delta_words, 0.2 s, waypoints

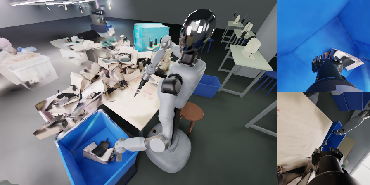R -28 736 767, -50 72 -48, -6 -59 -81, 44. L -219 1179 351, -30 95 -2, -95 -30 -6, 39. Camera 928, 1 67 74, 100 -1 0

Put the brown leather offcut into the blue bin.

R near 1 tipaway 0 open 1 L left 4 up 108 away 6 cw 1 tipleft 1 open 1
